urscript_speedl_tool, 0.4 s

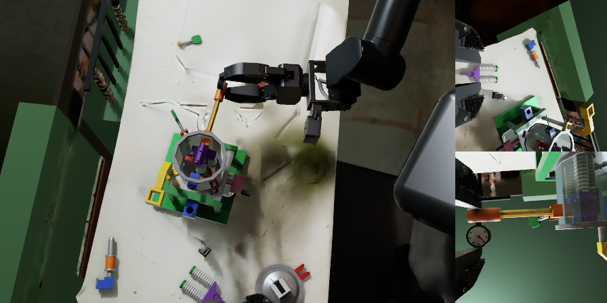R -10 917 431, -100 2 2, -2 -100 6, 52. L 22 873 -29, -59 71 39, 56 0 83, 26. Camera 1105, 0 96 30, 100 0 0

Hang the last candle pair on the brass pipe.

speedl(in_tool([0.000, 0.000, 0.000, 0.00, 0.00, 0.00]), a=5) # right
rq_move(137) # right
speedl(in_tool([-0.095, -0.003, 0.099, 0.00, 0.00, 0.01]), a=5) # left
rq_move(172) # left
